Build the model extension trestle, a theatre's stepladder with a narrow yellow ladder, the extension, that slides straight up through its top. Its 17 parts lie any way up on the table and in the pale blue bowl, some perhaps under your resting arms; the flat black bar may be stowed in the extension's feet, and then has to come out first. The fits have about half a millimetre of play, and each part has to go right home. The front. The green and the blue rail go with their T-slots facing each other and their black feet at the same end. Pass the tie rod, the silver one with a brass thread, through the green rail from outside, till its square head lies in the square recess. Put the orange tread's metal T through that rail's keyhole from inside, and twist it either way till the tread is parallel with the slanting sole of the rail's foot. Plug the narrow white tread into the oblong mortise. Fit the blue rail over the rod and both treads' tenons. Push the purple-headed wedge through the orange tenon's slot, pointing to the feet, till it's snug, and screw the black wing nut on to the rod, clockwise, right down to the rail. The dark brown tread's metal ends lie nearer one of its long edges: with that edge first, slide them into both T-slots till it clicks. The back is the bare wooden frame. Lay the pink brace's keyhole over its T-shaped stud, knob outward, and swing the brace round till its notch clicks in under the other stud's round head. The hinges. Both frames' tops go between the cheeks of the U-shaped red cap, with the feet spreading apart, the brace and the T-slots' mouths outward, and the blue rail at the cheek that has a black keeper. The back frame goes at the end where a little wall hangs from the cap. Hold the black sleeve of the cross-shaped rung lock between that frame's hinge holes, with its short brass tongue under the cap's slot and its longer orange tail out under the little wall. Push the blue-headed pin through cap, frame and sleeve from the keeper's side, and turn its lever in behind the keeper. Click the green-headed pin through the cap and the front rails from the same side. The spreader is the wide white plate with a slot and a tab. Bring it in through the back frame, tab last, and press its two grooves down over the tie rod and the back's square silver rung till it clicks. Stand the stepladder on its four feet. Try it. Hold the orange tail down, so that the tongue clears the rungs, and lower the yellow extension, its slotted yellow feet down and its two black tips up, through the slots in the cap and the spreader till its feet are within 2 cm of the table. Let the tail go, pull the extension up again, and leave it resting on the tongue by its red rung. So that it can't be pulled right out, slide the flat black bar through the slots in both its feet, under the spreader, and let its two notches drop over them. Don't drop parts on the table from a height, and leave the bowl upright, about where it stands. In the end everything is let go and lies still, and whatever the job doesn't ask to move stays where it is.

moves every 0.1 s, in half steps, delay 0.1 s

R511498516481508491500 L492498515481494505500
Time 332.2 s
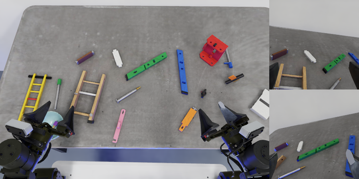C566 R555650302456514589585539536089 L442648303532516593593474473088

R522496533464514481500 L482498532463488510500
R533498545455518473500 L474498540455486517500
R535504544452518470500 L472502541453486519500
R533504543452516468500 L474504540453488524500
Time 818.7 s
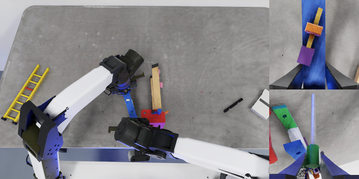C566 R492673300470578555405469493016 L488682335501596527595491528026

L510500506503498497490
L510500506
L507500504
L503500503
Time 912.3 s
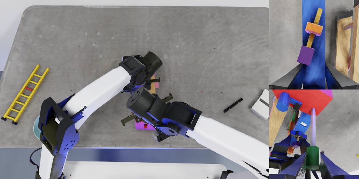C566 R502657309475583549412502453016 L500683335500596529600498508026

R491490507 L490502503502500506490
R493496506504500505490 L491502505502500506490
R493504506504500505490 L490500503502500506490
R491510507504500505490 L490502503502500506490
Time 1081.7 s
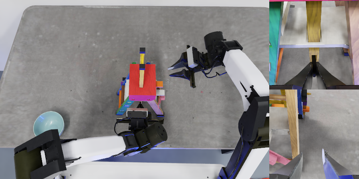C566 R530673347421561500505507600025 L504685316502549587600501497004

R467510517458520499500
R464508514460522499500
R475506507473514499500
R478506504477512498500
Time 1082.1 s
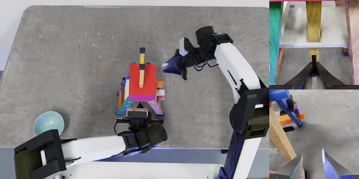C566 R525673350421561496516527595025 L504685316502549587600501497004

R478508504477510498500
R476508503477510500500
R482508501483508498500
R484506500487506499500
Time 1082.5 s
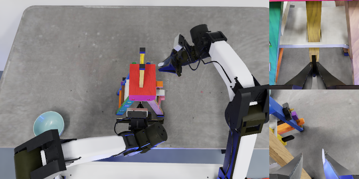C566 R521674350421561494522538590025 L504685316502549587600501497004

R483506498487506499500
R483508498487506499500
R481508499488506501500
R484506500490504501500
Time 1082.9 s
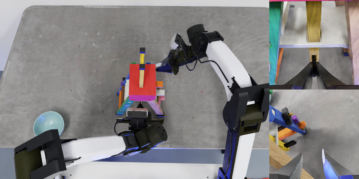C566 R519674350421560493526544586025 L504685316502549587600501497004

R490506501
R496506501
R498504499
R498504499
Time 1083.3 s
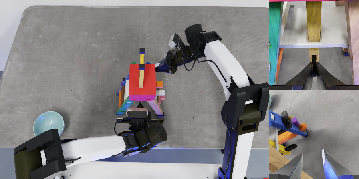C566 R518674350420560492527547584025 L504685316502549587600501497005

R498504499
R498504499
R498506499
R498504499
R498504501
R498504501
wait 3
L500502500
L500504500
L500506500
L499508498
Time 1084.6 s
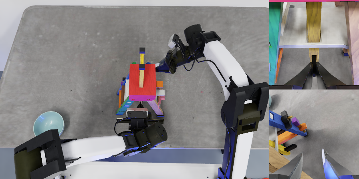C566 R517675350420560491527547584025 L504685316503548587600500497005

L499510498
L498510499
L498510499
L498508499
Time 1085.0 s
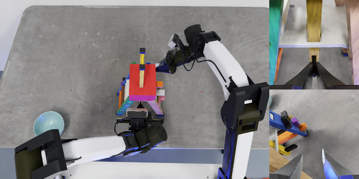C566 R517675350420560491526547584025 L504686316503548588600500497005

L499508498
L499508498
L498508499
L498506499
L498506499
L498508499
L498506499
L499506498
L498506499
L498508499
L498508499
L498506499
L498506499
L498508499
L498508499
L498506499
L498506499
L498508499
L498508499
L498506499
L498506499
L498508499
L499506498
L498506499
L498508499
L499508498
L497510497
L497510497
L499510496
L499510496
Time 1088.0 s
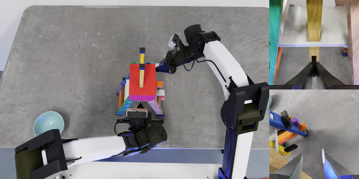C566 R517675350420560491526547584025 L504686316503548588600500497005

L497510497
L498508499
L497508497
L497508497
L497508497
L497508497
L497508497
L497508497
L498506499
L498504501
hold
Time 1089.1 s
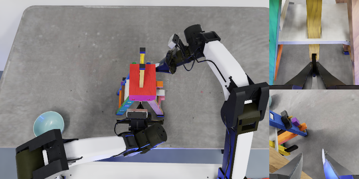C566 R517675350420560491526547584025 L504687316502548588600501497006

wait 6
L499502498500500500514
L499502498500500500513
L500502500500500500510
hold
hold
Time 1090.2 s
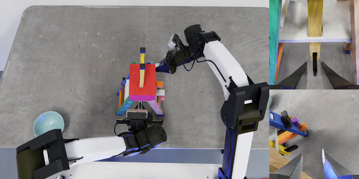C566 R517674350420560491526547584026 L503687316502548587600501497016

hold
R503486503488506503508 L500486479
R508470506474510505508 L501472460
R511464503463514508500 L498462449
R512466497457516508500 L495460452
R509468493456516506500 L494474471
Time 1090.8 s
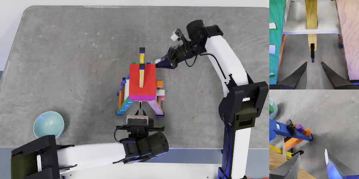C566 R518669352417555487529561574032 L504682307503549587600501495016

R506468492456514506500 L495486491
R506470492457514508500 L496492501
R506474490457516508500 L501490502
R501474489458516507500 L501492502
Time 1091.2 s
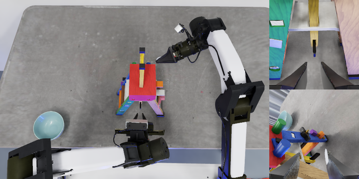C566 R519663351413547482531579553032 L503682306502549587600502496016

R499474490458516507500 L501492502
R497478490458514507500 L501490502
R497484490458514507500 L501492502
R500490492472510504500 L501492502
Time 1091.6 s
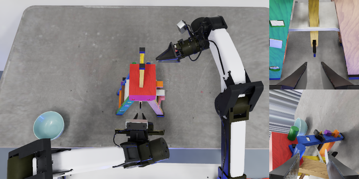C566 R518658350410538480531590531032 L503682306502549587600502496016

R498492492474510503500 L501492502
R495488491470512504500 L501492502
R496488495476510504500 L501490502
R494492493474510505500 L501492502
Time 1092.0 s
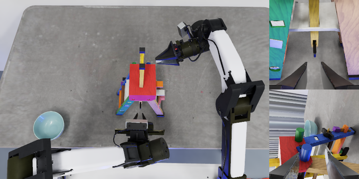C566 R517657348408532480530594514032 L503681306502549587600501497016

R491494490471512506500 L501494502
R492494492476510504500
R496494499488504503500
R498496501
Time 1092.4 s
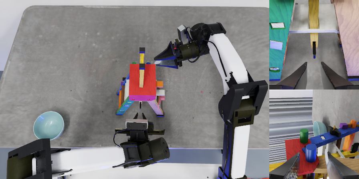C566 R516656347406527481527596501032 L503681306502548587600501497016

hold
hold
hold
hold
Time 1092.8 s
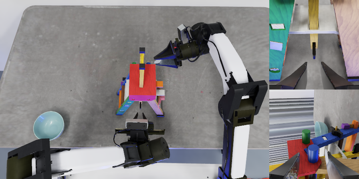C566 R516656347405526481527596500032 L503681306502548588600501497016

hold
R492504492499500498500
R484506486
R485502490503502497500
R486500496
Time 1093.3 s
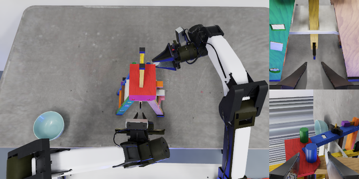C566 R513657345406526480527596498032 L503681306502548588600501497016

R485504500
R484506500
R490504501
R492504500
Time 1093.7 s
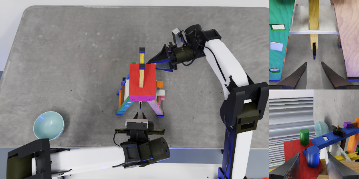C566 R510657345406526481527596499032 L503681306502548588600501497016

R489504499
R485504500
R490502501
R499502502
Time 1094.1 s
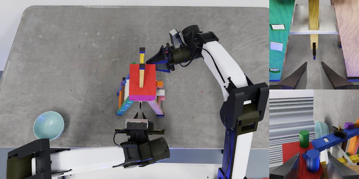C566 R508658344406527480527596499032 L503681306502548588600501497016

hold
R503500503504500499495
R503500503504500499495
R503500503504500499492
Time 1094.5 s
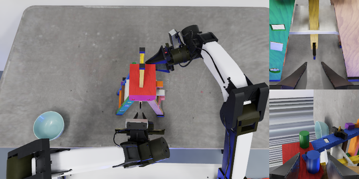C566 R508658344406527480527596499027 L503681306502548588600501497016

R503502503504500499492
R503502503504502499492
R501502504504502499492
R503500503501502498492
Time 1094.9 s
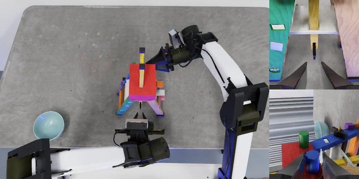C566 R508658344405526481527596499017 L503681306502548588600501497016

R503500503501500498493
R502500501501500498493
R502500501502500499495
R502500501502502499506
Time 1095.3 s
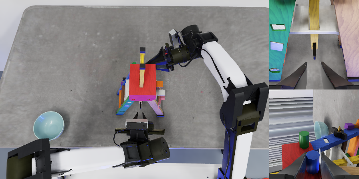C566 R508658344406527480528596499017 L503681306502548588600501497016

R502500501502502483500
R503502503501502466500
R504502501503500458500
R504504501501500458500
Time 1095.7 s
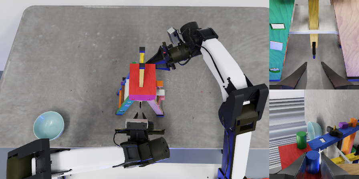C566 R508658344411542481543590499017 L503681306502548588600501497016

R504502501501500475500
R504502501501500489500
R504502501
hold
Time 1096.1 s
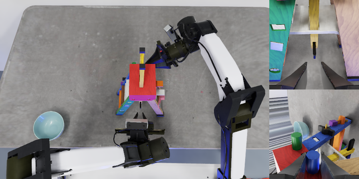C566 R508658344416551480552586500017 L503681306502548588600501497016

hold
R502502501
hold
R502502501
R502502501
R502502501
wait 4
R502502501501500498518
R502502501499500498518
R500498500501500502512
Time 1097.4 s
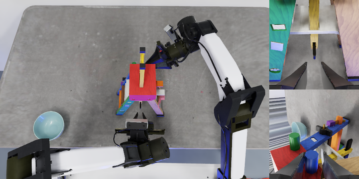C566 R508659344417553481554584500032 L503681306502548588600501497016

hold
hold
R498494501
R498494501
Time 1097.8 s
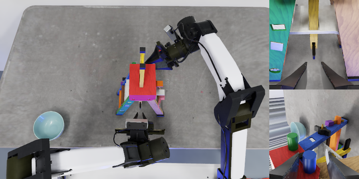C566 R508659344417553481554584500034 L503681306502548588600501497016

R510482507499504504500
R521472515499508504500
R528464519499510504500
R528464517499510502500
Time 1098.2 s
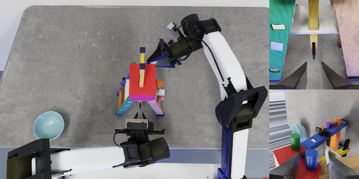C566 R513655347416553486554584499034 L503681306502548588600501497016

R527466515497510503500
R528472517497510503500
R517484510497506503500
R505492503
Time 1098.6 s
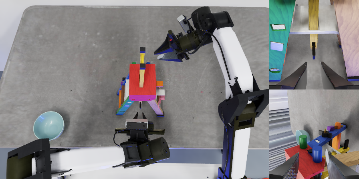C566 R517650350416553490554584495034 L503681306502548588600501497016

R498498499
R496498499
R496498499
R496498499
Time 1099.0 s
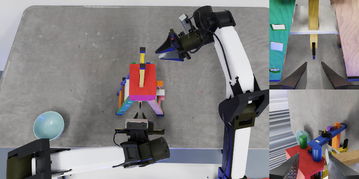C566 R517650350416553490553584495034 L503681306502548588600501497016

R496498499
R496498499
R496498499
R496498499
R496498499
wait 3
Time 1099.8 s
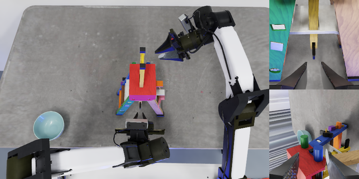C566 R517650350415552490553585495034 L503681306502548588600501497016

hold
hold
R515498500500504500540 L500492485500500500540
R525494501500508500540 L499484475500500500540
R532492502500510500533 L498480471500500500540
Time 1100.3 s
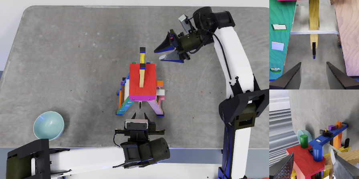C566 R518650350415552490552585493067 L504679304503548588600501497050

R521490502502506499514 L497488482500498500530
R517494502502504499505 L496490485501498502517
R516496500500504500500 L498490484501500502506
R519494501502506499500 L498492484
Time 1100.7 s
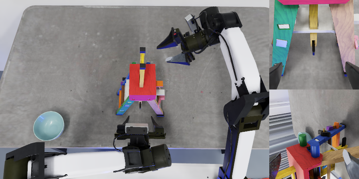C566 R522649350415552494552585491080 L503677300502548588600501497079

R517494502 L498492486
R515494500502504499500 L499490488
R516496500500504500500 L498490486
R515494500 L499492488
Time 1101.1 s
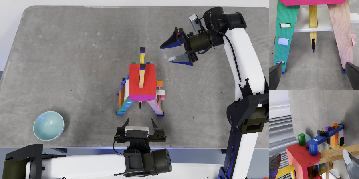C566 R524649350415552496552585490080 L503675298502548588600501497079

R511496501 L498496492
R506496498
R504496499
R504496499
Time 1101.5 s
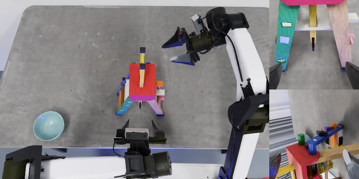C566 R525648350414552496552585490080 L503675297502548588600501497079

R504496499
R504498499
R504496499
R504496499
R504498499
R504498499
R504498499
R504496499
R502496499
R504496499
R504496499
R504496499
R504496499
R504496499
R504496499
R504496499
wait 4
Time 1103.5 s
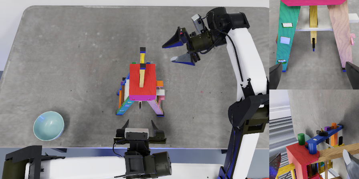C566 R525648350414552496552585490080 L503674297502548588600502497079

hold
hold
hold
hold
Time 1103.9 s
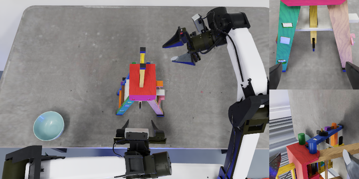C566 R526648350414552497552585490080 L503674297502548588600502497079

hold
hold
hold
hold
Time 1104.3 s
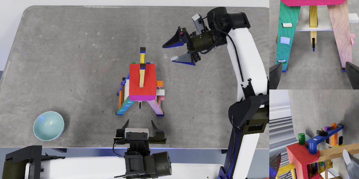C566 R526648350414552497552585490080 L503674297502548588600502497079

hold
hold
hold
hold
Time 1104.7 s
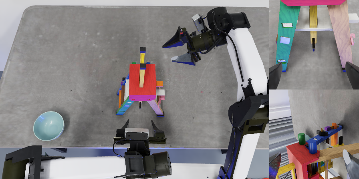C566 R526648350414552497552585490080 L503674297502548588600502497079

done
